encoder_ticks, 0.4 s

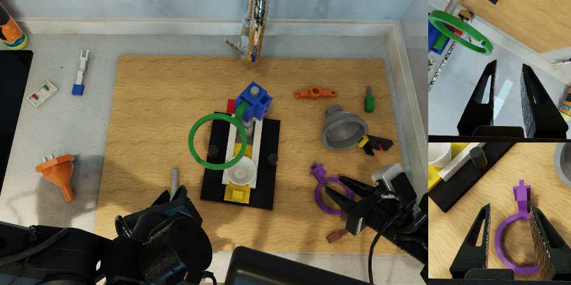R joints 17 104 -40 -49 30 -14, 398 -123 82, 49 72 -48, 74 -64 -21, 34. L joints -67 82 -47 4 65 108, 288 154 192, 76 4 -65, -42 80 -43, 19. Camera 194 62 706, 34 10 -93, 27 -96 0
2246,3227,1589,1492,2392,1884,34,1281,2976,1518,2093,2785,3279,19

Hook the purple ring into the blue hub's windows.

2262,3293,1615,1378,2309,1781,35,1281,2976,1518,2093,2785,3279,20
